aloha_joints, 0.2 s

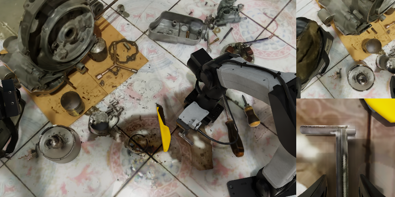R joints 20 106 59 -53 -22 -112, 224 -131 15, -29 30 -91, 76 65 -3, 36. L joints 13 76 97 -84 6 12, 273 323 314, 47 0 -88, -1 -100 0, 98. Camera 26 49 862, 33 -6 -94, -18 -98 0
[0.226, 1.329, 1.699, -1.459, 0.110, 0.207, 1.00, 0.347, 1.847, 1.023, -0.928, -0.386, -1.963, 0.36]

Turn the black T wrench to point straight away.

[0.226, 1.329, 1.699, -1.459, 0.110, 0.207, 1.00, 0.346, 1.823, 1.048, -0.965, -0.391, -1.967, 0.36]
